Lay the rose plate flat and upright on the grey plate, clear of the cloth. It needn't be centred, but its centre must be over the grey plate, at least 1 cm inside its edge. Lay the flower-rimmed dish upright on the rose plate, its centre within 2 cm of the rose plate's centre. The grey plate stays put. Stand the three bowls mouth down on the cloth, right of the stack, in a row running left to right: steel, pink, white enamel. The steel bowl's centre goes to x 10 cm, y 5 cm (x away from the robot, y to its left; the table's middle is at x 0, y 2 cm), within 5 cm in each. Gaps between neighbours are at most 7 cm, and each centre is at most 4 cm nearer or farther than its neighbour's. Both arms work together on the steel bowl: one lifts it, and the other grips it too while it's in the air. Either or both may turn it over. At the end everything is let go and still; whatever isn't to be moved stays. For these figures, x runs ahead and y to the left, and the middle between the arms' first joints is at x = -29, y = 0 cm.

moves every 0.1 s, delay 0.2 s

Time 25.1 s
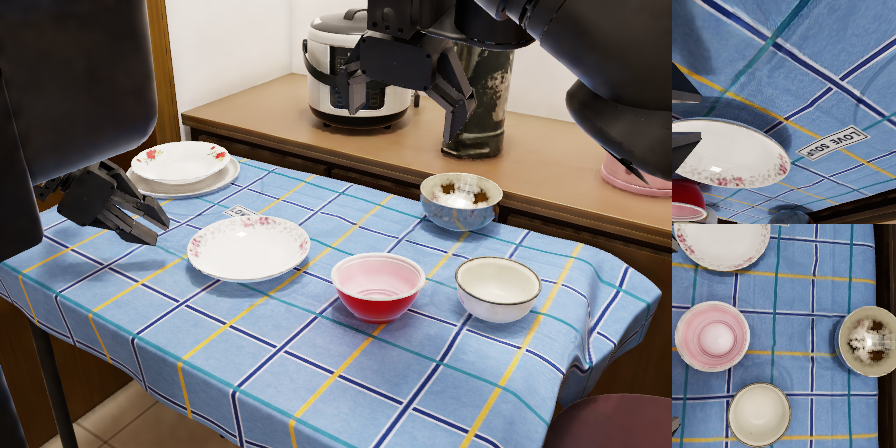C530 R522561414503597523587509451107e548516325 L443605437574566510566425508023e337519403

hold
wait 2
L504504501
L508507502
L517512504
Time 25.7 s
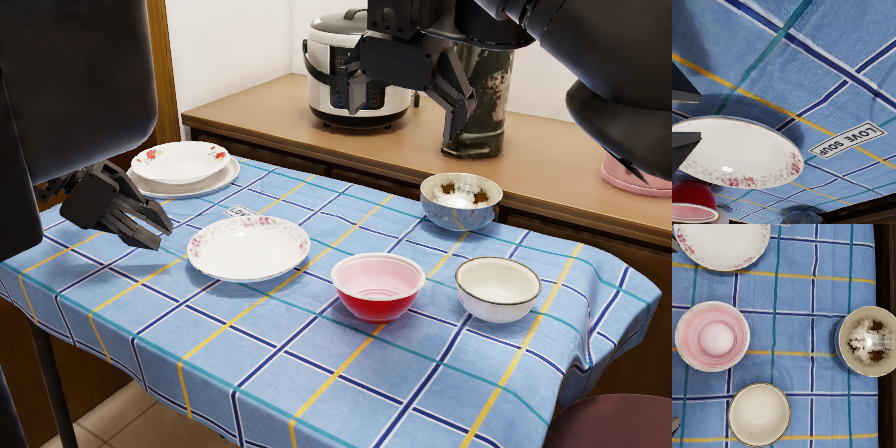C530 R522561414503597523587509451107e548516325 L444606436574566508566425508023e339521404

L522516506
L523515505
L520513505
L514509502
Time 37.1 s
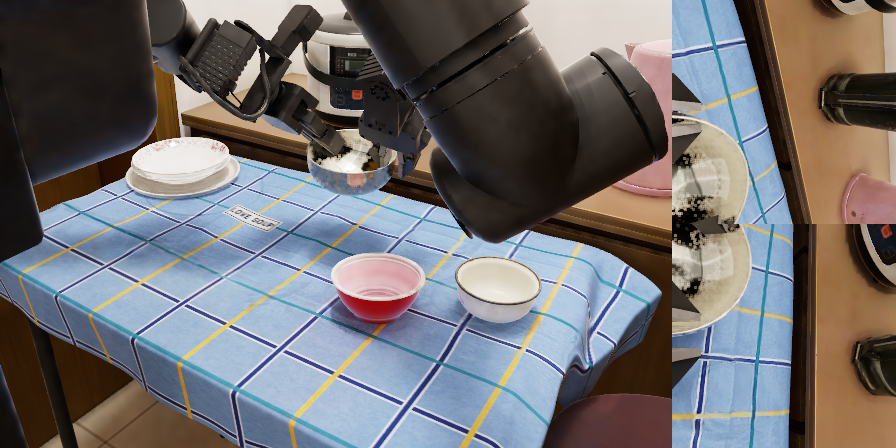C530 R525586452508582556590518461024e534535340 L503585469563568537559489420010e386544442

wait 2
R500493498
R501486496
R501477493500501502500 L499498499504502498490
R500472489499501505500 L499496497508504496490
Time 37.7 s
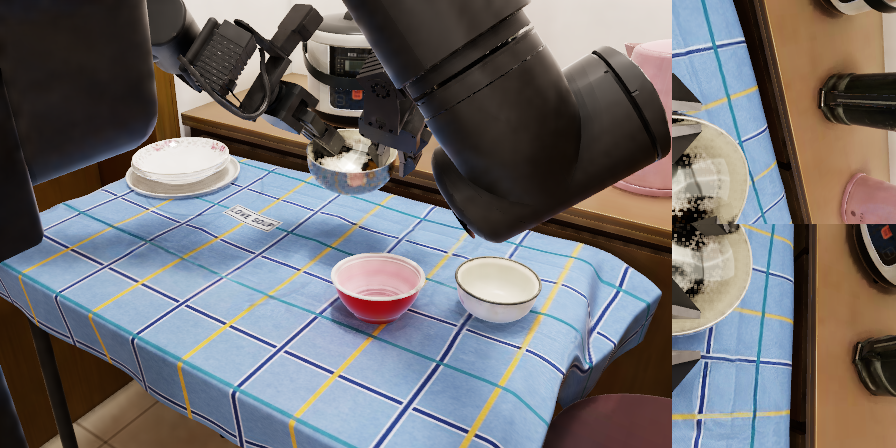C530 R525583451507582556590519461025e535534339 L503585469563568537559489420010e385544442

R494481485498503512500 L497493493515507494490
R489492482496505518500 L496490490519509492490
R485502478495505523500 L494490486521510491490
R486504478495506524500 L494490486522510491490
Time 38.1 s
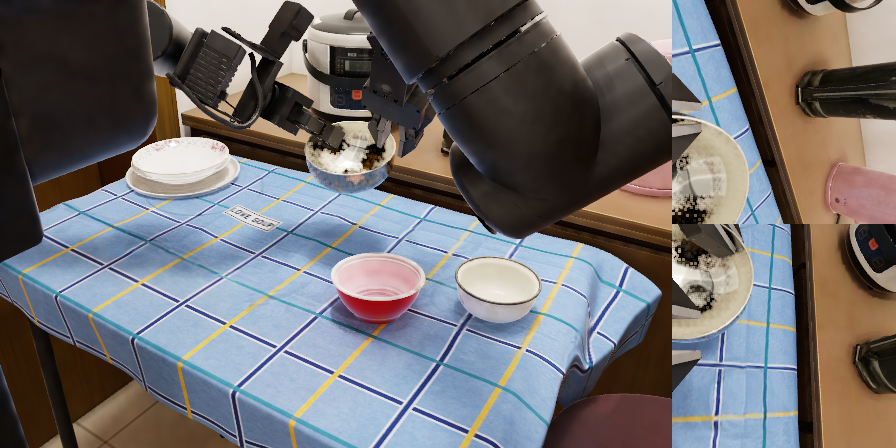C530 R521576445495584554584533457025e537532336 L503581469572553544552500414010e379543443

R486506477494506524500 L494491485521511491490
R485506478494506524500 L494492487521511491490
R486505478495506524500 L493492488522510492490
R485505477495506524500 L494491488522510492490
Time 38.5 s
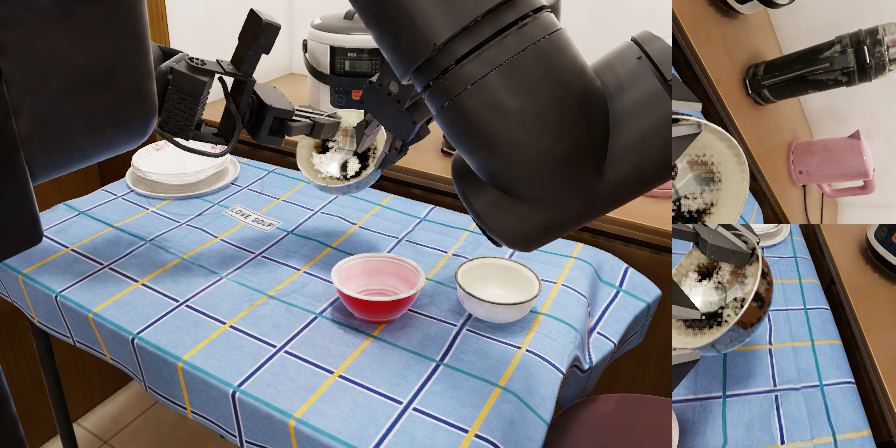C530 R515576437469581549564556448025e536530330 L502574464585526546541522411010e372540445

R485506477494506523500 L495490490521510491490
R485506478494505523500 L495490492521509491490
R489505483496504517500 L496494495515506494490
R493504488497503511500 L498497497510504497490
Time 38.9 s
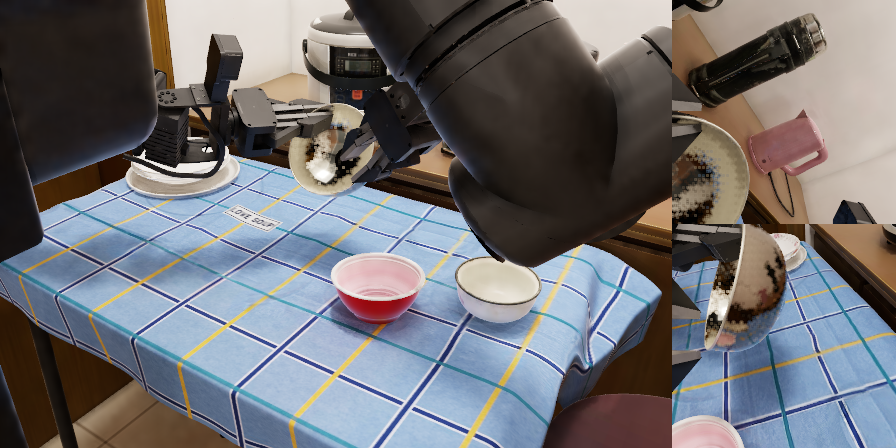C530 R508577429446569548538570440025e534529324 L500569460593501538534544417010e369538447

R496501494499501505500 L499498499505502498490
R499501497
hold
hold
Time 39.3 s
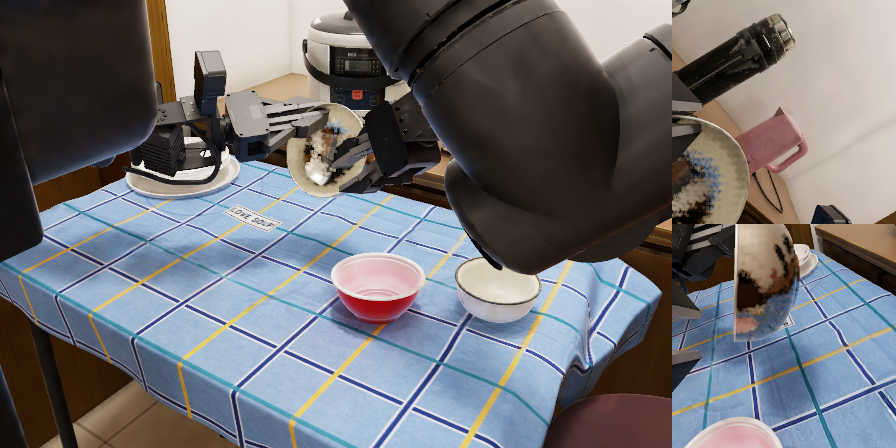C530 R507578426441565548530572437025e533529322 L499569459594495534532550419010e369537448

hold
R496504502
R493508505501500499500
R486515512503500499500
R483521517504500498500
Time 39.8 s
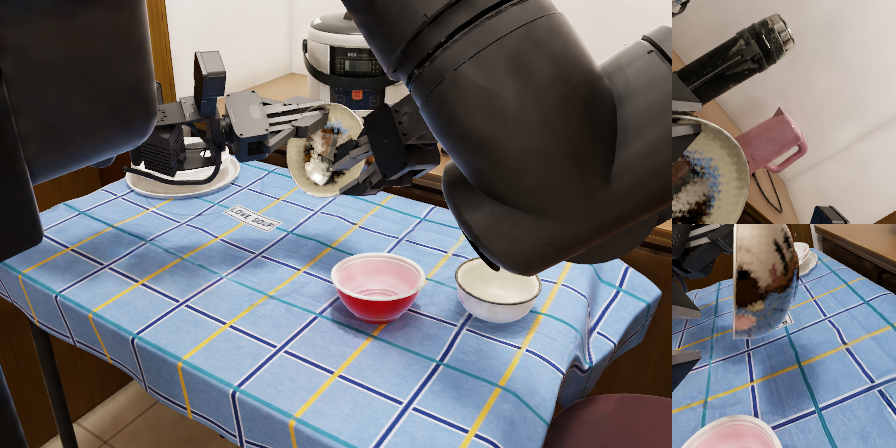C530 R506580427442566548530572438025e532530323 L499569459594495534532550420010e369537448

R485520517503500499500
R489515516
R495512515
R497510514
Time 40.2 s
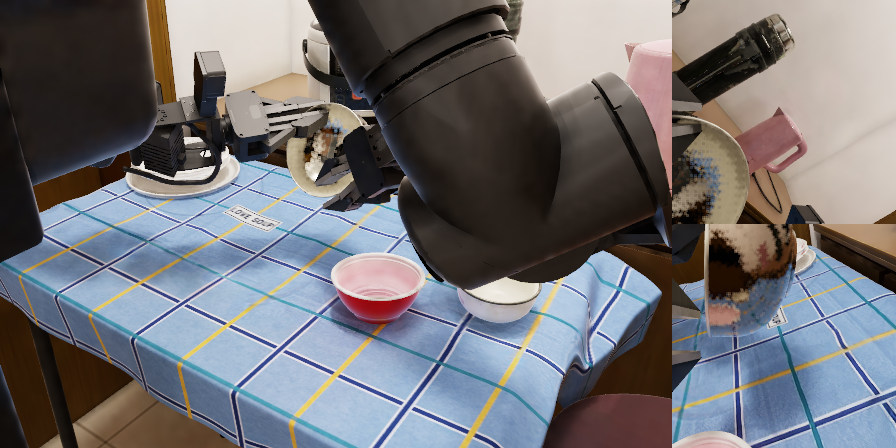C530 R501588433444565550532573440025e528535327 L499569459594495534532550420010e369537448

R499507511
R499504508
R499501504501499500475
R499500502501499500475
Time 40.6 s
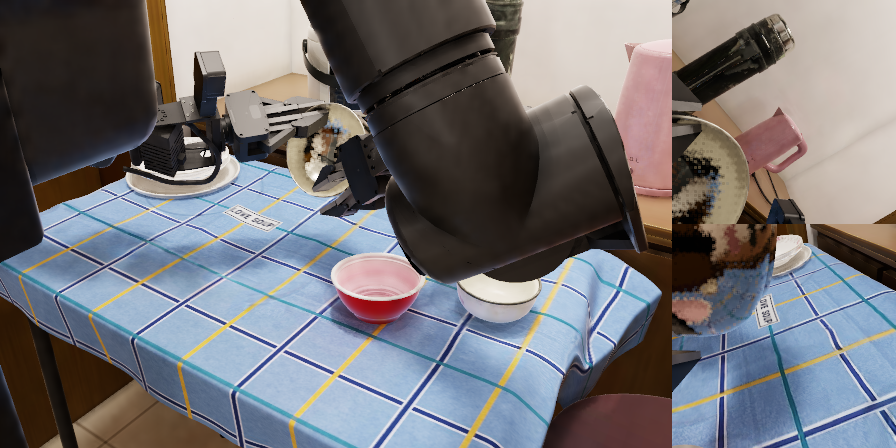C530 R500592437443565550532574440025e527537331 L499569459594495534532550420010e369537448

R500499501500500500485
R500501501499500499492
R500501501500500499492
R500501501500500500492
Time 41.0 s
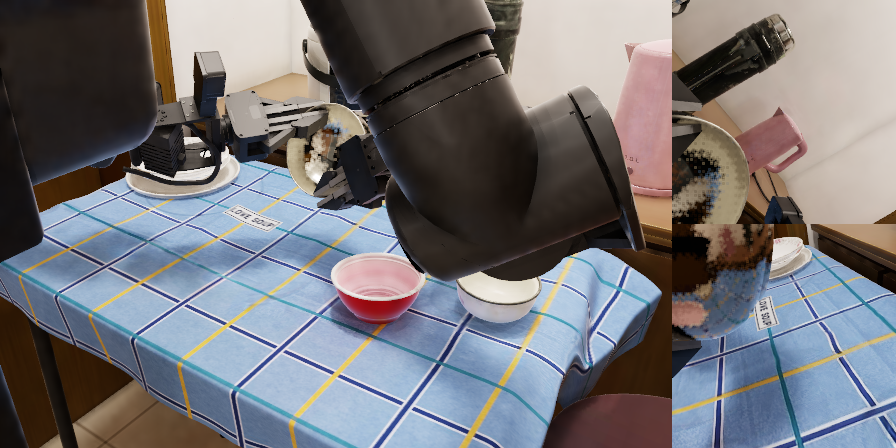C530 R500591437443565551532574441008e527537332 L499569459594495534532550420010e369537448

hold
hold
hold
hold
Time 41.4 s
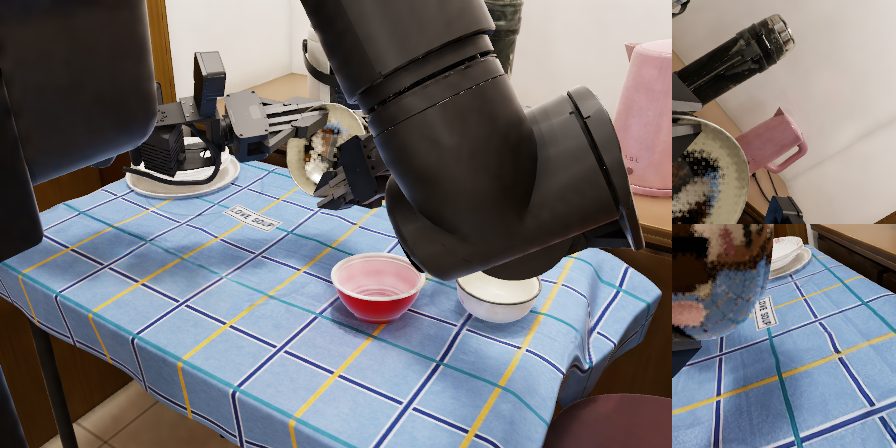C530 R500591437443565551532574441008e527537332 L499569459594495534532550420010e369537448

L501499499500500500516
L501499499500500500516
L500499499500500500514
R499498500 L500502501
R499498500 L500502501
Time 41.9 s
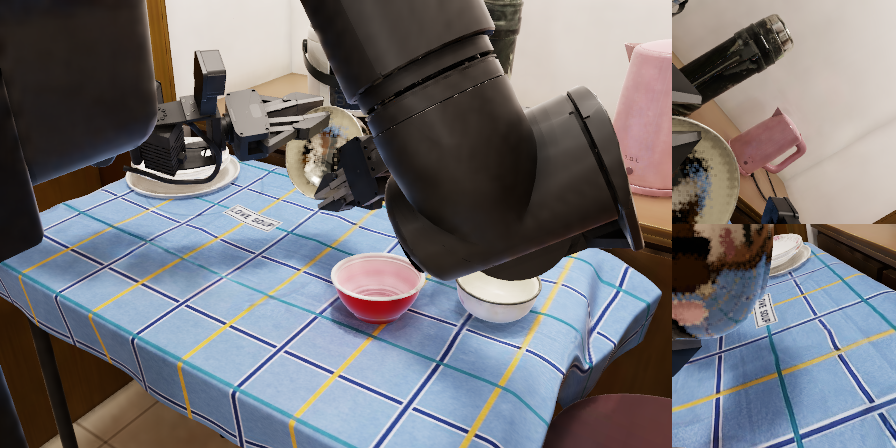C530 R500592437443565550532574440007e527537332 L499568459594494534532550420024e369537448

R499498500
hold
L495498497
L490495493
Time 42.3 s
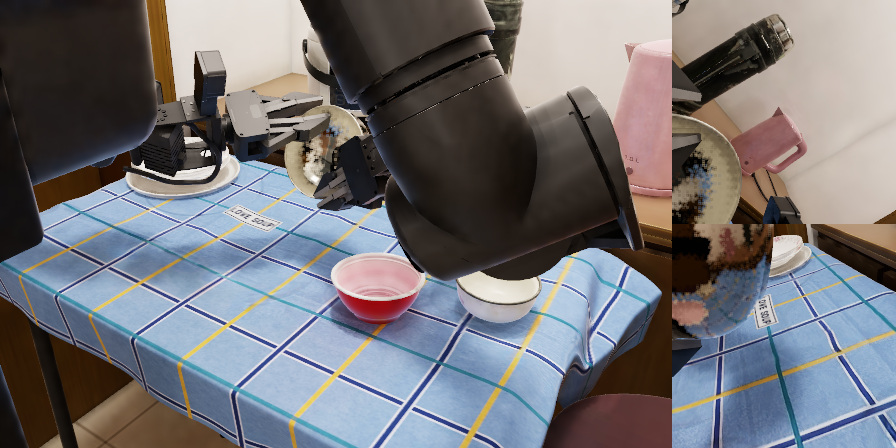C530 R500592437443565550532574441007e527537332 L499568459594495534532550420025e368537448

R505503509502501494493 L480492488498500501500
R509508517504502488493 L474491485496500502500
R506504519506503483493 L474496492489498507500
R502500517508504479493 L476501500483496510500
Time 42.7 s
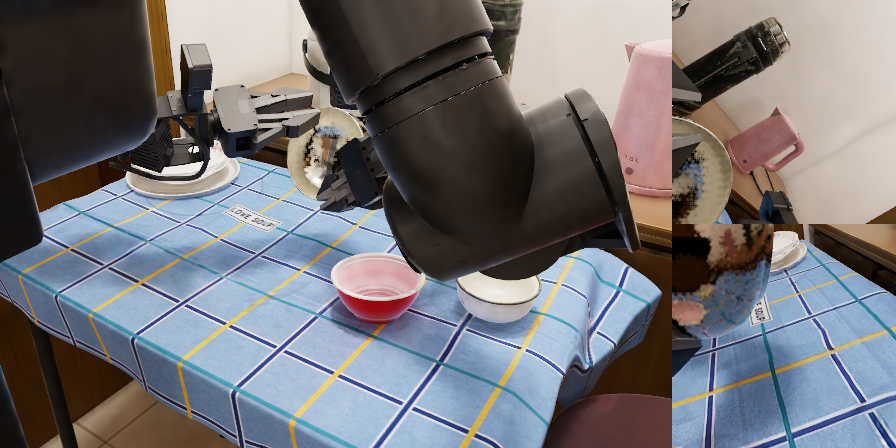C530 R502594440450569553538572442007e525538332 L493565455594496534532549419025e363534448

R497499514509504477493 L478500504481496511500
R495500512508504478493 L479502506480496512500
R493500512508503479493 L479501507480496512505
R494501513508503478493 L480501507480496512505
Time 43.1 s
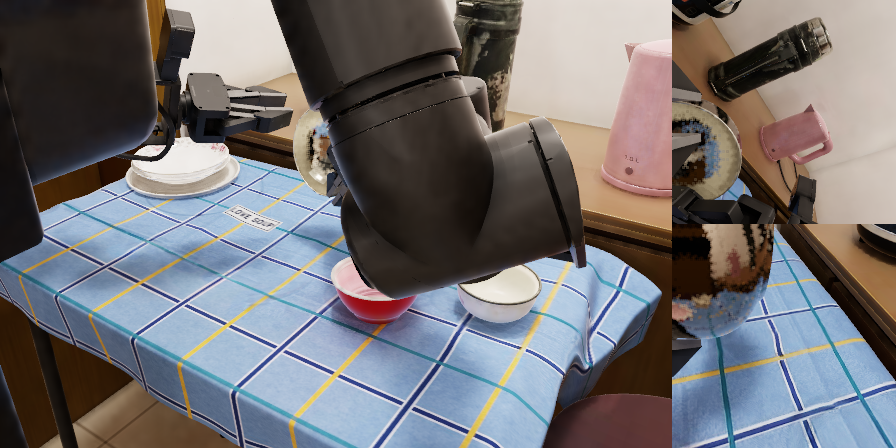C530 R505595447478574563557562447007e518541330 L484567456590522537530530410025e354527449

R494501513507503478493 L480500507480496512505
R493501512507503479493 L481499508480496511500
R494501512508504478493 L480499510481496511500
R494502512508504478493 L480500511481496512500
